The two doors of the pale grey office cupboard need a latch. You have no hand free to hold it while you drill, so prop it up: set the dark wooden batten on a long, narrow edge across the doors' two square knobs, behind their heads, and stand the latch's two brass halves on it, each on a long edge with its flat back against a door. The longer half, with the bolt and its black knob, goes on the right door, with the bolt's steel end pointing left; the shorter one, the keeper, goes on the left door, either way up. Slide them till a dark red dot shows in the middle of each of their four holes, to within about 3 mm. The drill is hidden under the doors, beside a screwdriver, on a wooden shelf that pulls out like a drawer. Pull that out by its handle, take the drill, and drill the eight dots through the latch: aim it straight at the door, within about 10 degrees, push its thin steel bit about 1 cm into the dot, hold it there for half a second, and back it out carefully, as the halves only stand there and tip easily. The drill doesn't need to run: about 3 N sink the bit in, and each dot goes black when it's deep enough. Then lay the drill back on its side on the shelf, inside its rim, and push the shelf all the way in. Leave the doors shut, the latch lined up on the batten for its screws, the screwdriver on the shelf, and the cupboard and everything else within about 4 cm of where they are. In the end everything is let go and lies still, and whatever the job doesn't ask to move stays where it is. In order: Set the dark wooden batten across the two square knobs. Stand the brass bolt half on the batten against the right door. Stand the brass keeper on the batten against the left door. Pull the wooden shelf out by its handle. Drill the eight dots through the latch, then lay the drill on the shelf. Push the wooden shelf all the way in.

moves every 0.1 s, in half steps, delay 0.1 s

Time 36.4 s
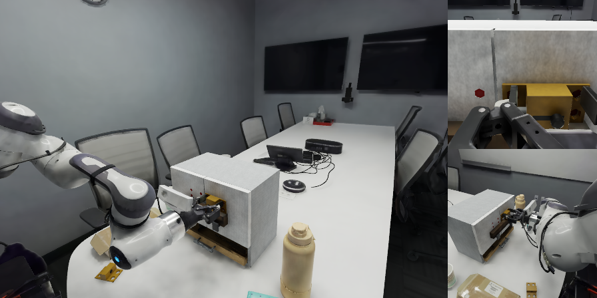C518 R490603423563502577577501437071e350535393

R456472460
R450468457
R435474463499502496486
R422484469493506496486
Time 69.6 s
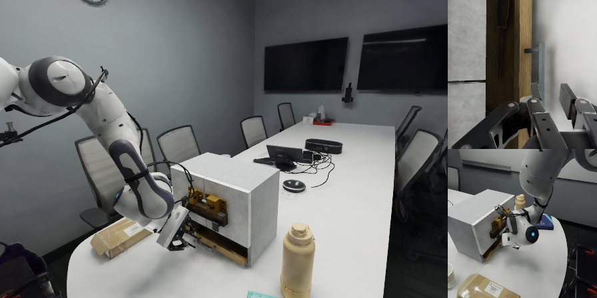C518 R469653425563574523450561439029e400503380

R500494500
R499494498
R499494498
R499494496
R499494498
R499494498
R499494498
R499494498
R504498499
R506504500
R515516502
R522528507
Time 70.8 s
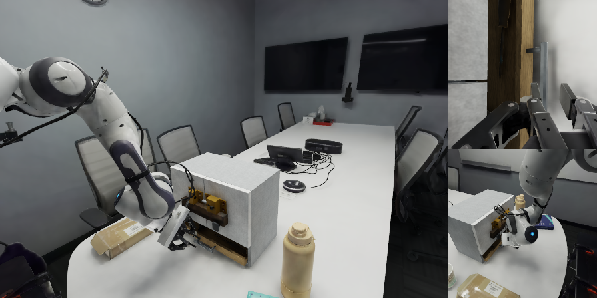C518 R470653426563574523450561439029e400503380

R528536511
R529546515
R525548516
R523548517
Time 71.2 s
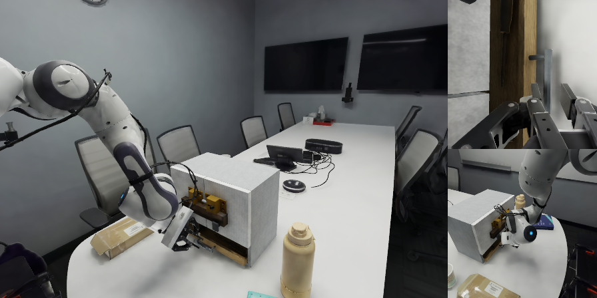C518 R473654426563574523450562439029e402506380

R517542516
R512538515
R507530513
R503526512
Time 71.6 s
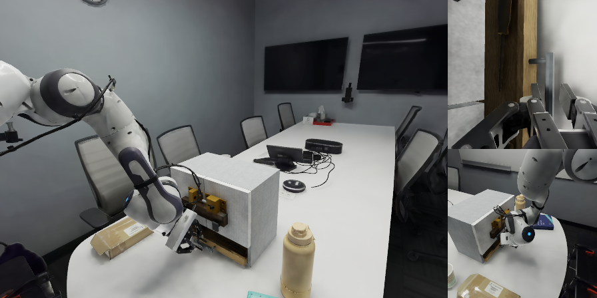C518 R476658427563574523450561439029e404509381

R503522510
R500520508
R500518508
R500518506
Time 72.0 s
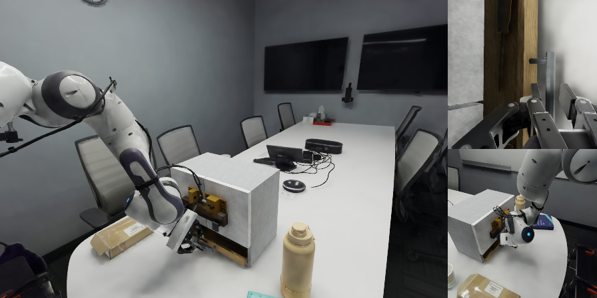C518 R476658427563574523450561439029e404510381

R502518506
R501514504
R501508502
hold
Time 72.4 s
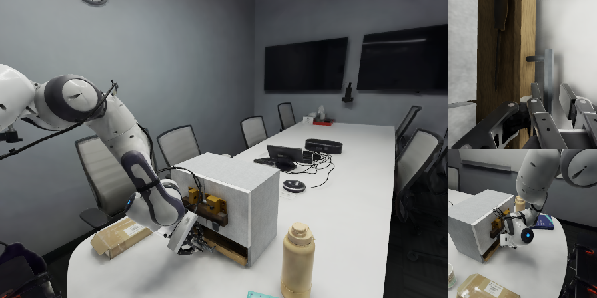C518 R476661428563574523450561438029e404512381

hold
R500496500
R500496500
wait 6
R499496498499502498472
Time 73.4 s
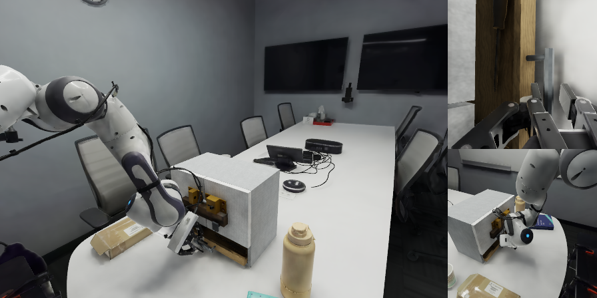C518 R476661428563574523450561438029e404513382

R499496498499502498472
R499496498499500498476
R499496498499498498485
R499498498499498498489
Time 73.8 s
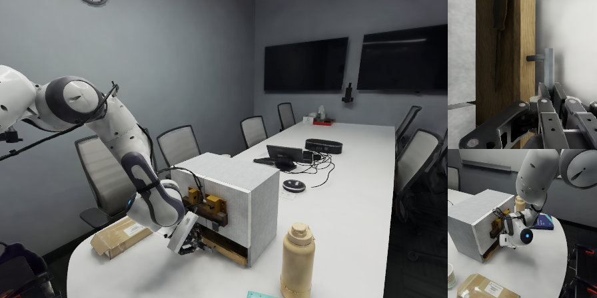C518 R476661428563574523450562439011e404513382

R499498498499498498489
R499498498499498498489
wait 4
R488498487498500501490
R478498473
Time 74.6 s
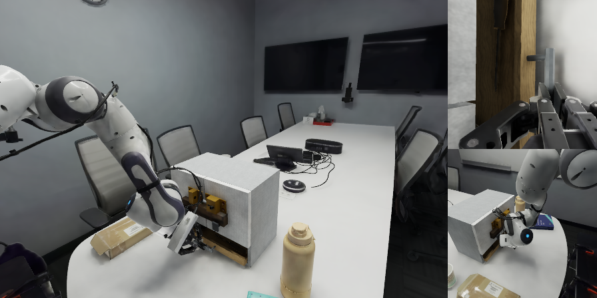C518 R476661428563574523450562439012e404513382

R460498450495500503490
R445498432493502506490
R433498416494502508490
R427498409494504508490
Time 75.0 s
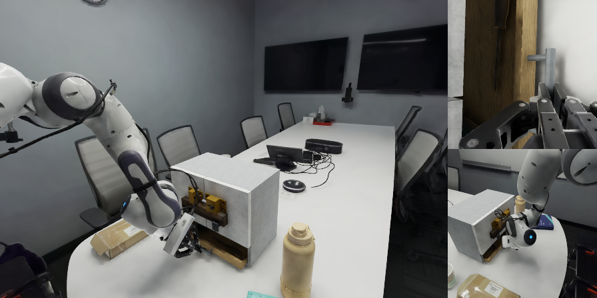C518 R472661424563575522451560437012e403510382

R424498406494504508490
R423498404494504508490e499450480
R424498406494504510490e502452477
R424498406492504510490
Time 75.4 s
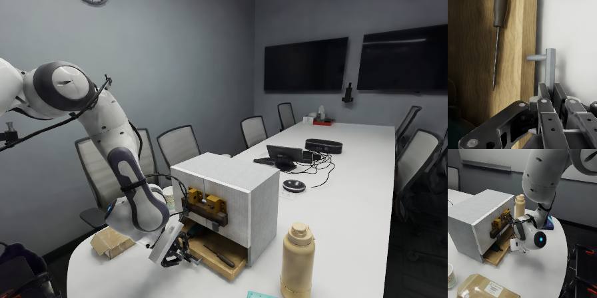C518 R463661412561577520450557435012e401504380

R424498408492504510490
R424498408494504510490
R427498411494504510490
R430498413494504510490
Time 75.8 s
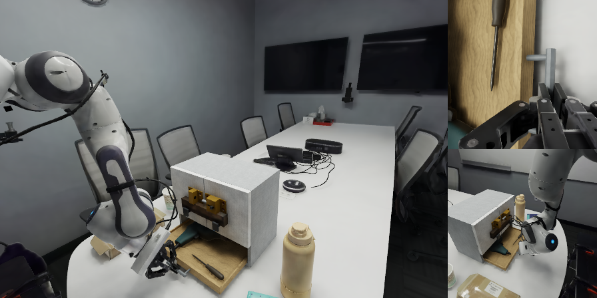C518 R453661400558580516448552432012e400499379

R437498423496504507490e511472479
R446498434496504507490e511476479
R455498448498504507490
R465498460498504507490
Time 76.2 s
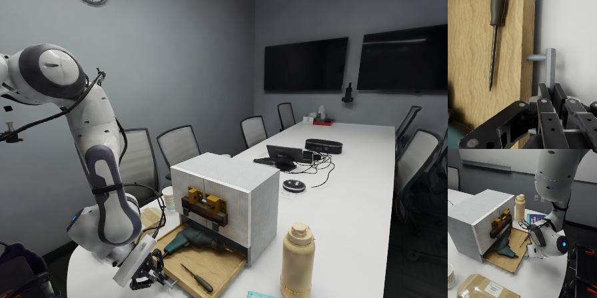C518 R445661390556581514447549431012e399496377

R476498471499504504490
R483498482
R489498488
R492498494
